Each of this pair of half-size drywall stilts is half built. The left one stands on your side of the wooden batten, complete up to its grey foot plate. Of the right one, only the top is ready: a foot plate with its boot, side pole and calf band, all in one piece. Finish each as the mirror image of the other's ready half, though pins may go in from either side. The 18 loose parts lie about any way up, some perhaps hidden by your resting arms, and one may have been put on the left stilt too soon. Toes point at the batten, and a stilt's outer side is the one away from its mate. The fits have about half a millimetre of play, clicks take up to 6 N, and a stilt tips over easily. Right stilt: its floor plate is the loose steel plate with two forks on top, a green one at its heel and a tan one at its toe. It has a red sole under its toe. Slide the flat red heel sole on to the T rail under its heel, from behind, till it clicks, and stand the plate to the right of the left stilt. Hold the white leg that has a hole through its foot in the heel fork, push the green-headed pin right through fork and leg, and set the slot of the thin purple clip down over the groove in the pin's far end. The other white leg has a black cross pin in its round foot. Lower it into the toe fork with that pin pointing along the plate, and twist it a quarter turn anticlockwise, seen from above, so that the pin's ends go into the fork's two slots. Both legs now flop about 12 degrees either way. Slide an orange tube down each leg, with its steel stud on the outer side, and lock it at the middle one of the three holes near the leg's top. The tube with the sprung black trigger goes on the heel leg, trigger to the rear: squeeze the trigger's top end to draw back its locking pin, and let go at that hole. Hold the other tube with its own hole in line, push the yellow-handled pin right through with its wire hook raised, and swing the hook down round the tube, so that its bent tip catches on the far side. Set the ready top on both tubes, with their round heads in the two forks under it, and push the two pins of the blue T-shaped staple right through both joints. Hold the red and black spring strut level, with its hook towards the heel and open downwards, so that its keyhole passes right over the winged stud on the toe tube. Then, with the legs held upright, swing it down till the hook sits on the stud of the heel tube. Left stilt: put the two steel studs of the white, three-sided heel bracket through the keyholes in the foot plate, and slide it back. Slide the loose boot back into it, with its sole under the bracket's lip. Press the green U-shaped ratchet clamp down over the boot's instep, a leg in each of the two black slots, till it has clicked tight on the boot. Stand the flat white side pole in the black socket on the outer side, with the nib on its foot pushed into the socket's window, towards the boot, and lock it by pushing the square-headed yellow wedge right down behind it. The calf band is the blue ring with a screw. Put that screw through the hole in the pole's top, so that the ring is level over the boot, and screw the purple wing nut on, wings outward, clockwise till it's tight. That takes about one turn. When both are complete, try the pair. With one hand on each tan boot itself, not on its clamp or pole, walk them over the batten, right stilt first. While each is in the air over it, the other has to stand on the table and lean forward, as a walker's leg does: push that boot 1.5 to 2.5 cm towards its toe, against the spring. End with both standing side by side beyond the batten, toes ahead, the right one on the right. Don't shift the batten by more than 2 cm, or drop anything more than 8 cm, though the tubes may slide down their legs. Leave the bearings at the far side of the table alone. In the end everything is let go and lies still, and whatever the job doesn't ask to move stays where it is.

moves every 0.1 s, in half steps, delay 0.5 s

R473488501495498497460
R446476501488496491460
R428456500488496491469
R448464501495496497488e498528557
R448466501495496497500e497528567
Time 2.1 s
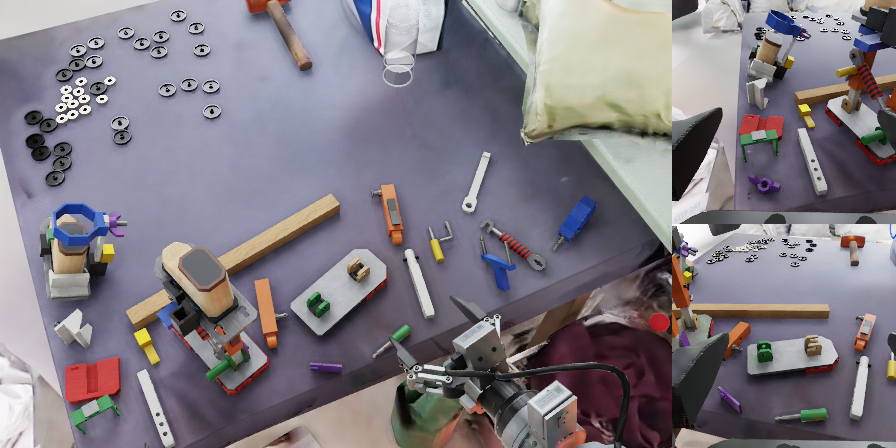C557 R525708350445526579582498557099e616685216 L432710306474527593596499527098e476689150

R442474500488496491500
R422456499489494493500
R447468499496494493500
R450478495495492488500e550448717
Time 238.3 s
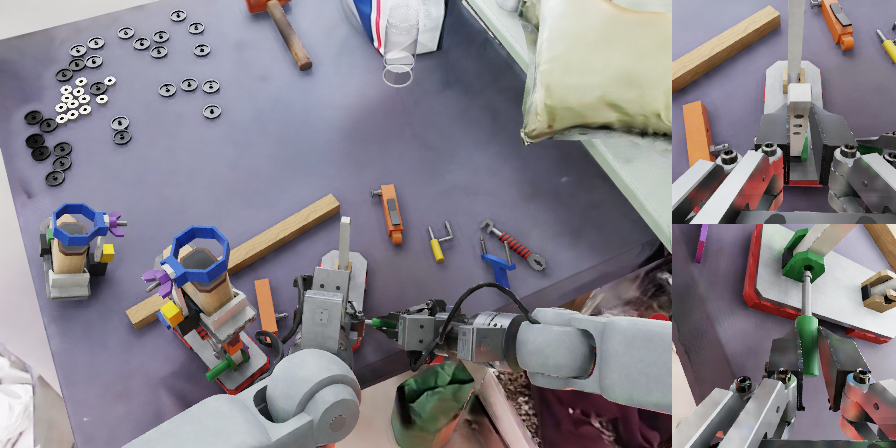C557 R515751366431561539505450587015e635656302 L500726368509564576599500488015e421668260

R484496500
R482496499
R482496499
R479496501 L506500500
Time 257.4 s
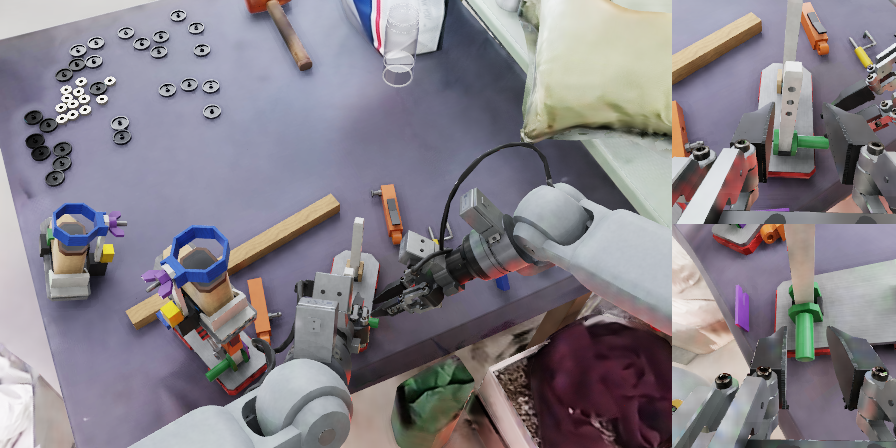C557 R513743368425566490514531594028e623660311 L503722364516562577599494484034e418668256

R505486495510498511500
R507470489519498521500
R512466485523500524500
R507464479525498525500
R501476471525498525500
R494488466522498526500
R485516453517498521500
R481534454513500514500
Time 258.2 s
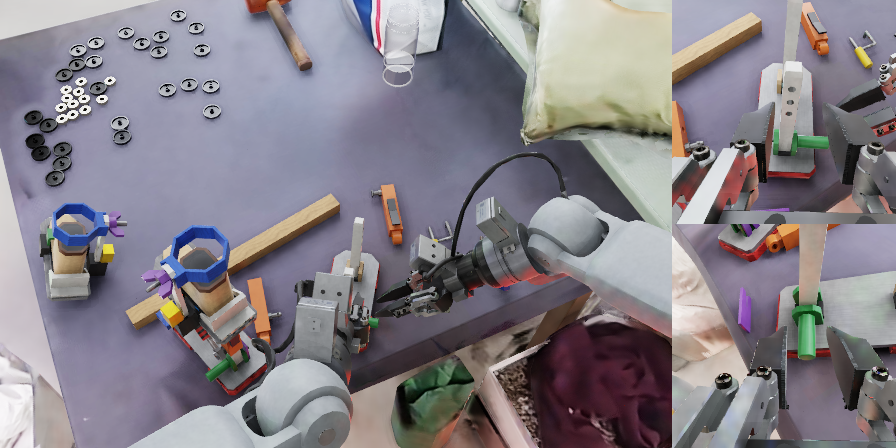C557 R515740367419559495511524597028e628659308 L503722364516562577599494484034e418668256

R474536454509498513500
R485520471504498507500
R490520483
R489518487503500503500
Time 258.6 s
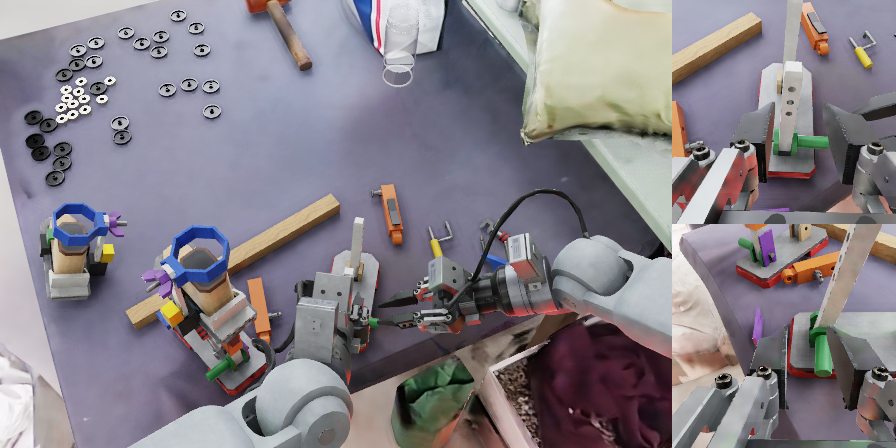C557 R515737362410544503507508599028e634659302 L503722364516562577599494484034e418668256

R486520480
R490520483501500502500
R492514490e495518488
R493512488501500502500
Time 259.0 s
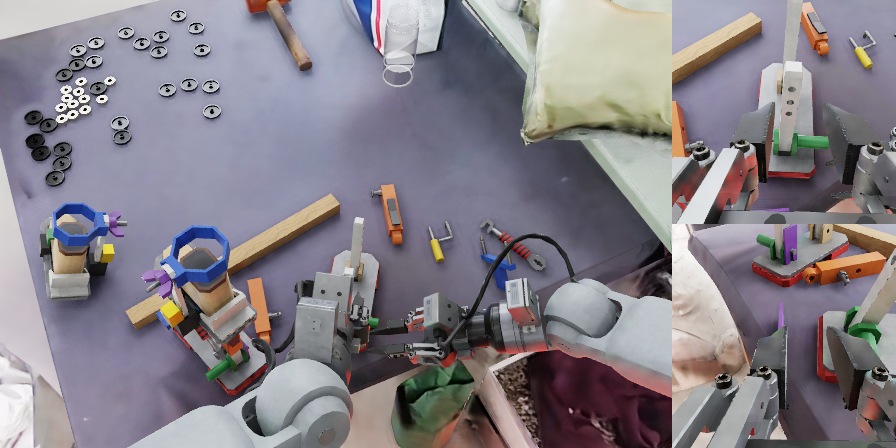C557 R511743354407538504506503600028e633663299 L503722364516562577599494484034e418668256

R493508494
R493506496503502503500
R493506494
R494506492
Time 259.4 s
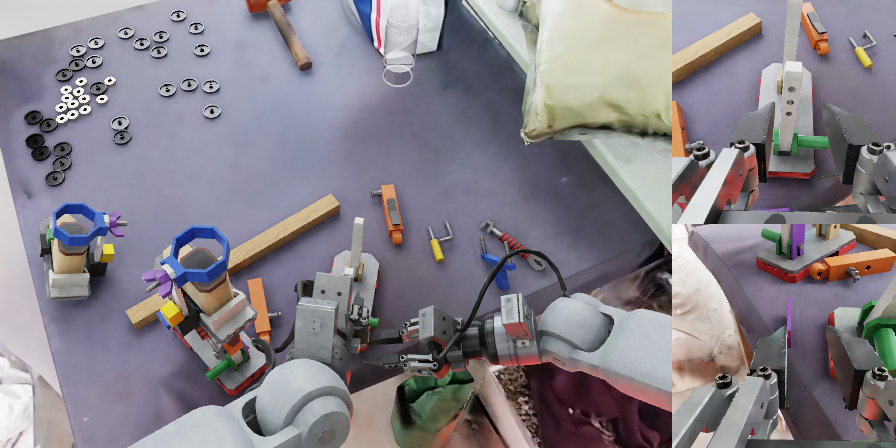C557 R509746351407536505505501600028e632666298 L503722364516562577599494484034e418668256

R495502497
hold
hold
hold
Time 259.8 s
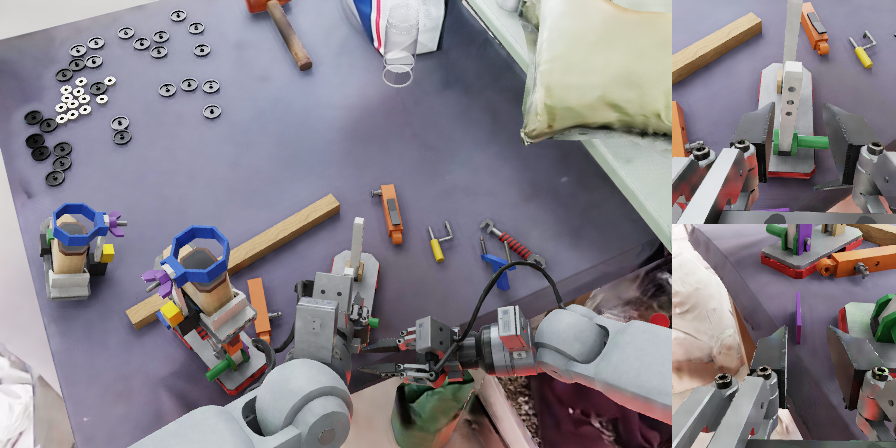C557 R508749349406535506506499600028e631668296 L503722364516562577599494484034e418668256

R487514501500500502500
R479528503
R483522502498500501500
R486512505
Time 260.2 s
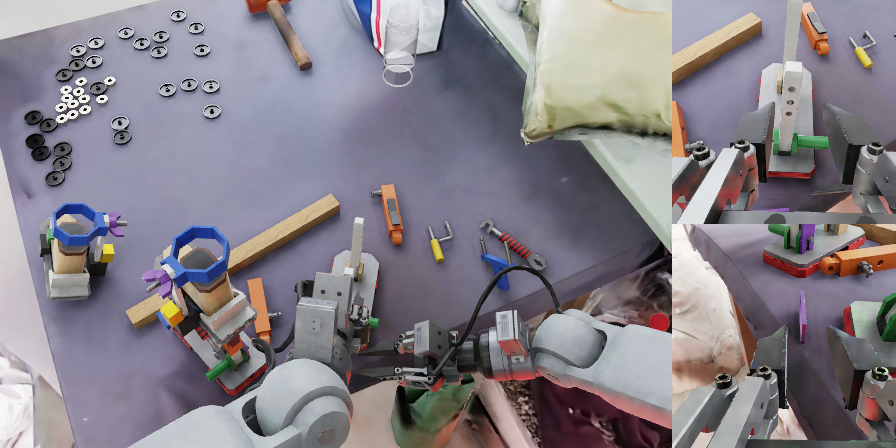C557 R507749349406534506506499600028e631669296 L503722364516562577599494484034e418668256

R482508506
R479508503
R486506505
R490504506
R488502505
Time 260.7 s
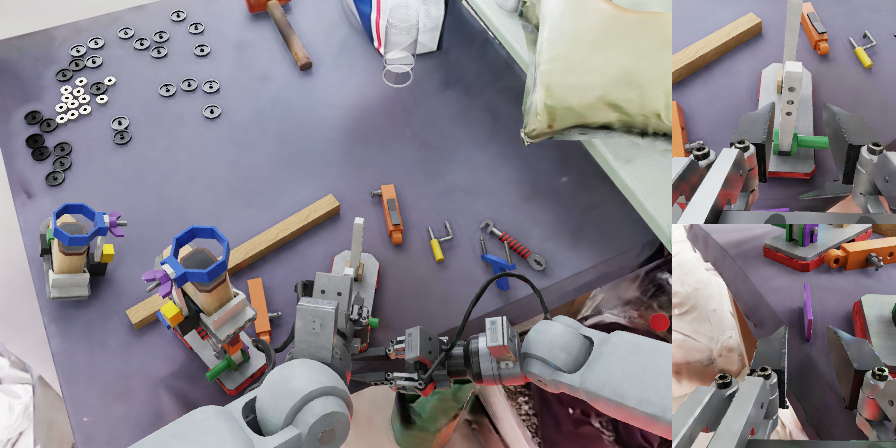C557 R504753348406534506506500600028e627673296 L503722364516562577599494484034e418668256

R484502504
R484504504
R489502503
R495500503500500500473
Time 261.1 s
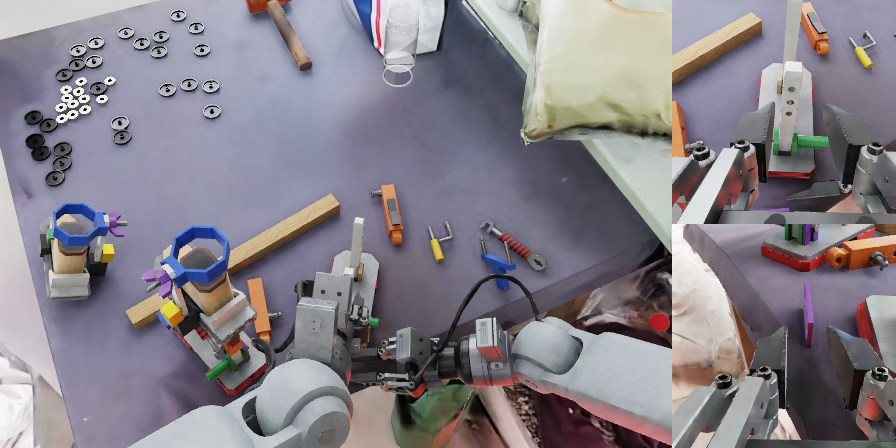C557 R501755349406533505506501600028e625675296 L503722364516562577599494484034e418668256

R497500503500500500473
R497498503500500500482
R500498502
hold
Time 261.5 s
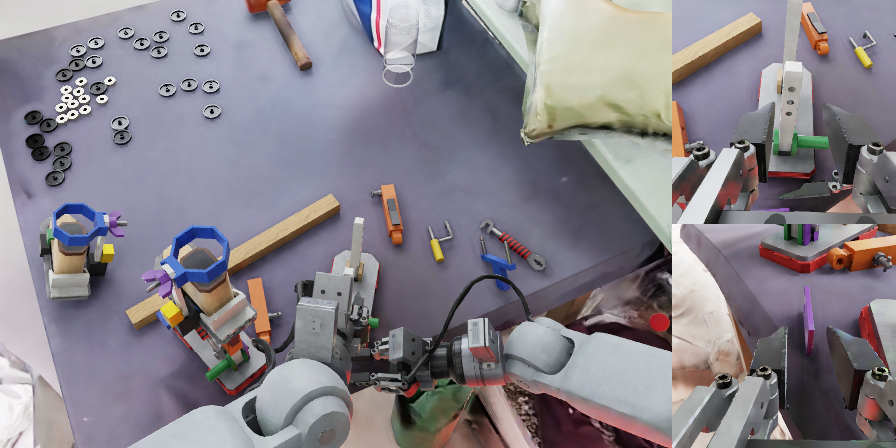C557 R499756349406533505506501600028e623676297 L503722364516562577599494484034e418668256

hold
hold
hold
hold
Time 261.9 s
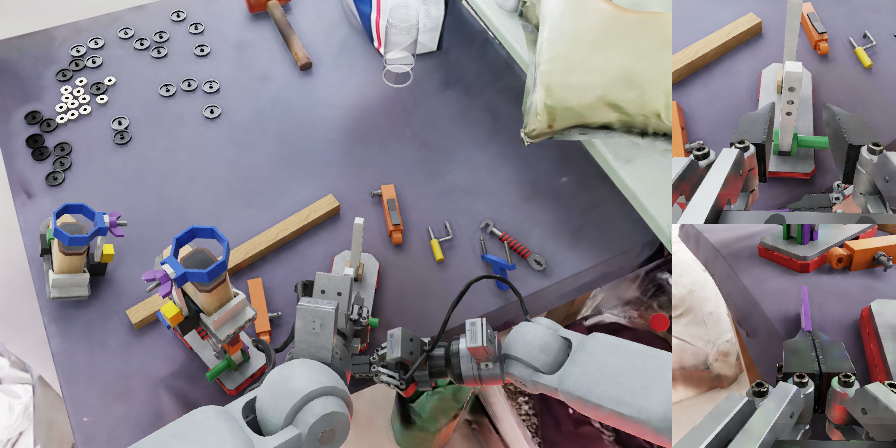C557 R498756349406533506506501600003e623676297 L503722364516562577599494484034e417667255

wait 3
R500480502 L482500475499500498500
R500462502501498496498 L465500450
R498450501 L456500437499500496500
R493462502 L482500458
R495474503508494494498 L482500458
R497478505514490487498 L472498448
R495470511516488486498 L459502436e463498427
R495480503508490492498 L482498456e479504451
R496482501508490492498 L482498456
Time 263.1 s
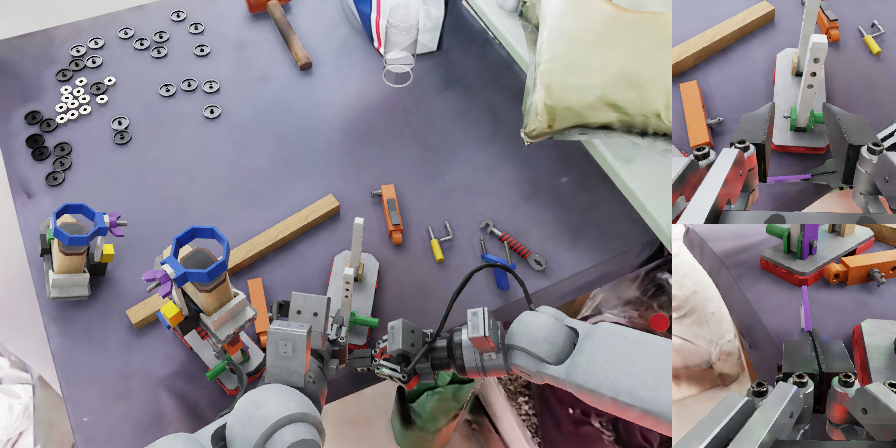C557 R499750349407535505505500600003e626672298 L496722356517562576599492485034e411666248

R500486502512488485498 L470496449
R496478507515488483498 L456502437
R493482504510492492498 L482500456
R496484501508490492498 L484500457502502499500
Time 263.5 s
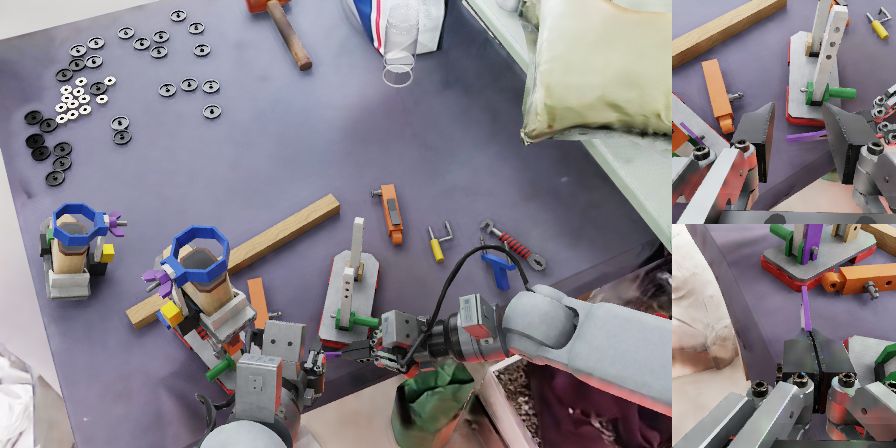C557 R498746351410543502498492600003e627668301 L489722347517562576599492485034e405665237

R500486500512488485498 L475498444506506500500
R496476507516488486498 L464506431506506501500
R495474505517482482498 L486506443516514496500e483478411
R497474505519480476498 L504508452525522492500e491482413
